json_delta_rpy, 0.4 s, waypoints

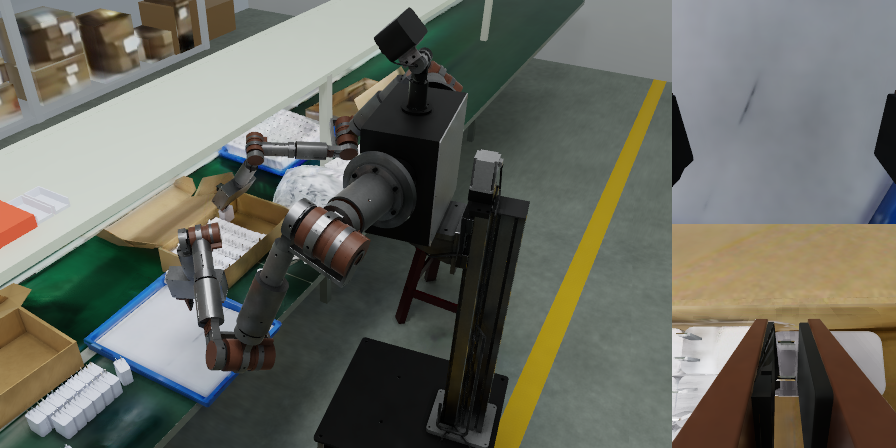R 788 -231 114, 57 -10 -82, -18 -98 0, 7. L 559 259 136, 7 -25 -97, -96 -27 0, 70. Base. Camera -245 1326 1286, 30 -77 -56, -93 -37 0

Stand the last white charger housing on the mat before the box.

{"right": {"position": {"x": -50.3, "y": 13.3, "z": 76.0}, "rotation": {"roll": -0.4, "pitch": -0.2, "yaw": 6.2}, "grip": 0.00}, "left": {"position": {"x": 0.0, "y": 0.2, "z": -0.1}, "rotation": {"roll": 0.0, "pitch": 0.0, "yaw": 0.1}}}
